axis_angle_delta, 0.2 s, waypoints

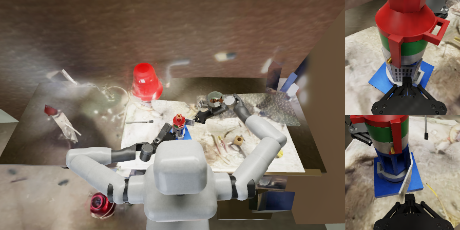R 454 -120 101, -11 81 -58, 99 13 0, 0. L 369 7 98, 64 -59 -50, -67 -74 0, 0. Camera -124 25 1135, 52 -1 -86, -3 -100 -1

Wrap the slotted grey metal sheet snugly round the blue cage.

right position: -1.2 0.2 -0.1; rotation: 0.00 0.01 1.00 2.4
